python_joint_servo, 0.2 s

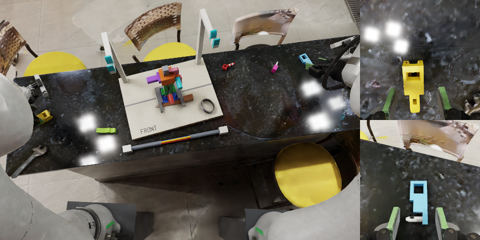R joints -12 33 -12 -117 98 142 -131, 626 -494 38, 64 32 -70, 44 -90 -1, 46. L joints -25 15 56 -146 -31 150 112, 369 549 56, 1 -4 -100, -80 -60 2, 52. Camera 75 5 917, 32 2 -95, 4 -100 -1
right.servo_j([-0.209, 0.578, -0.206, -2.040, 1.710, 2.475, -2.292])
right.gripper.move(0.046)
left.servo_j([-0.438, 0.262, 0.971, -2.549, -0.537, 2.622, 1.951])
left.gripper.move(0.052)

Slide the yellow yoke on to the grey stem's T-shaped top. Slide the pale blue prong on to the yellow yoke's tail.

right.servo_j([-0.200, 0.616, -0.199, -2.001, 1.723, 2.496, -2.291])
left.servo_j([-0.384, 0.334, 0.891, -2.539, -0.617, 2.682, 2.008])
